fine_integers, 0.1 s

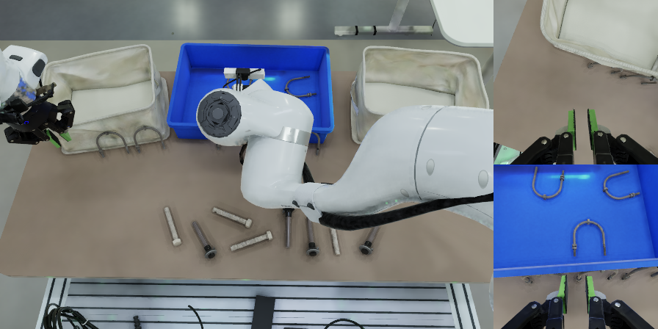R 518 18 109, 54 -11 -83, -8 -99 8, 25. L 438 412 188, 20 1 -98, 48 -87 9, 17. Camera -1 0 853, 49 3 -87, 2 -100 -2
51754,1794,10862,29113,-845,8662,2462,43805,41173,18844,29796,7826,3110,1735

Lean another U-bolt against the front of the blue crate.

53458,1004,11689,29548,-750,6043,2491,43817,41172,18843,29800,7816,3101,1736
